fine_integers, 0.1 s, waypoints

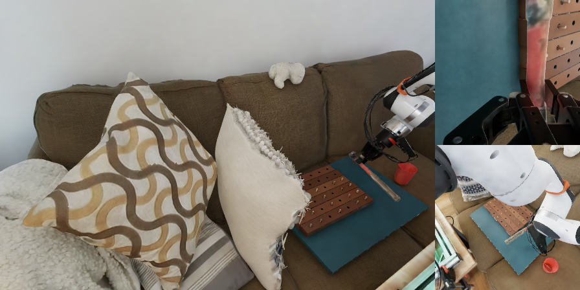R 524 -253 137, 7 62 -79, 3 79 62, 24. Camera 1 733 880, 70 -37 -60, -43 -90 5
52448,-25283,13738,839,29144,10080,2372

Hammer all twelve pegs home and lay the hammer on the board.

51462,-26701,13549,-162,30863,5024,48
